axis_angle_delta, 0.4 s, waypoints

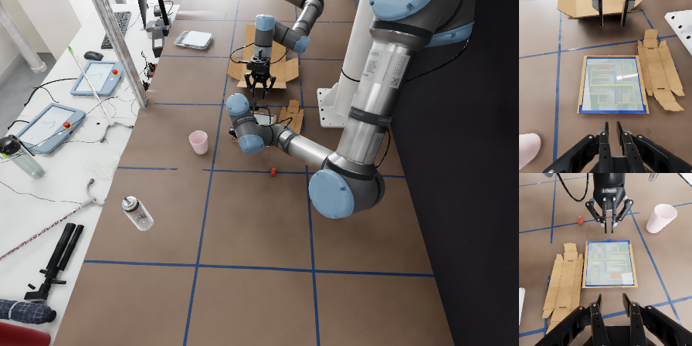R 414 53 115, 7 34 -94, 98 -19 1, 45. L 456 270 60, -6 -34 -94, -98 18 0, 20. Camera 372 1111 1020, 2 -57 -82, -100 -3 -1

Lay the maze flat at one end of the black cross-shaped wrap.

right position: -0.1 0.1 -1.7; rotation: -0.29 0.94 -0.17 0.2; gripper: 8.5
left position: -0.1 -0.1 -0.6; rotation: 0.47 0.29 0.83 0.7; gripper: 0.2
